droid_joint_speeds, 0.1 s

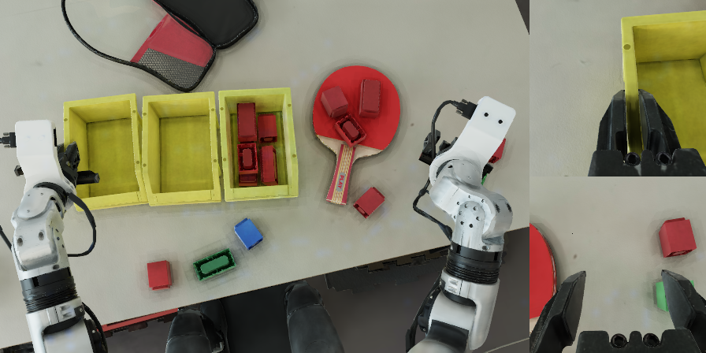R joints -27 -47 -22 16 72 64 -48, 324 -397 83, 53 -45 -72, -67 -74 -3, 63. L joints -53 27 0 39 -13 47 -15, 468 200 72, 79 -11 -60, -14 -99 0, 11. Camera 145 -45 838, 26 -6 -96, -23 -97 0

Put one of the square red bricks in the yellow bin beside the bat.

[0.08, -0.11, 0.02, 0.16, -0.12, -0.11, 0.21, 0.24, 0.00, 0.00, 0.00, 0.00, 0.00, 0.00, 0.00, 1.00]
